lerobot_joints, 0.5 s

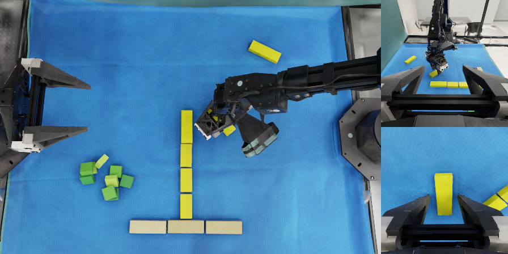R joints -7 20 21 0 49 -136, 51 -85 20, 0 0 -100, -64 77 0, 48. L joints 0 -54 70 -1 -11 0, 0 181 278, 0 -99 -10, -100 -1 1, 67. Camera -158 8 801, 23 -2 -97, 0 -100 2
{"right_j1.pos": -6.8, "right_j2.pos": 19.7, "right_j3.pos": 20.8, "right_j4.pos": -0.1, "right_j5.pos": 49.4, "right_j6.pos": -136.4, "right_grip.pos": 70, "left_j1.pos": 0.2, "left_j2.pos": -53.9, "left_j3.pos": 70.4, "left_j4.pos": -1.3, "left_j5.pos": -10.9, "left_j6.pos": 0.2, "left_grip.pos": 100}

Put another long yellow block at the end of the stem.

{"right_j1.pos": -6.8, "right_j2.pos": 20.8, "right_j3.pos": 20.7, "right_j4.pos": -0.2, "right_j5.pos": 48.4, "right_j6.pos": -136.2, "right_grip.pos": 71, "left_j1.pos": 0.2, "left_j2.pos": -53.9, "left_j3.pos": 70.4, "left_j4.pos": -1.3, "left_j5.pos": -10.9, "left_j6.pos": 0.2, "left_grip.pos": 100}
